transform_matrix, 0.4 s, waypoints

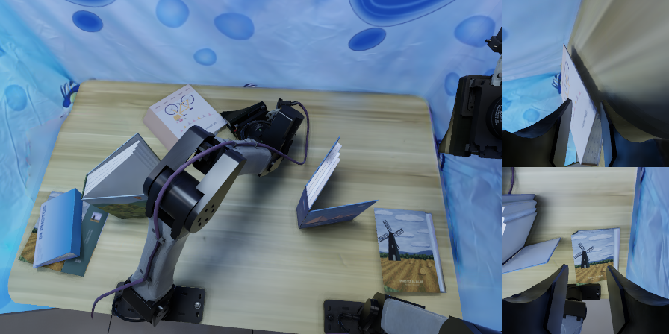R 270 -280 307, 47 -2 -88, -2 -100 1, 42. L 460 121 26, 76 56 -33, -23 -24 -94, 31. Camera 53 0 723, 36 7 -93, 8 -100 -4
right matrix: 0.885 -0.022 0.465 0.270 -0.016 -1.000 -0.018 -0.280 0.466 0.008 -0.885 0.307; gripper: 0.042
left matrix: 0.605 -0.231 0.762 0.460 -0.794 -0.244 0.557 0.121 0.057 -0.942 -0.330 0.026; gripper: 0.031

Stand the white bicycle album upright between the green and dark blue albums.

right matrix: 0.885 -0.020 0.465 0.270 -0.014 -1.000 -0.018 -0.280 0.465 0.009 -0.885 0.307
left matrix: 0.627 -0.237 0.742 0.457 -0.778 -0.224 0.586 0.130 0.027 -0.945 -0.325 0.025; gripper: 0.032
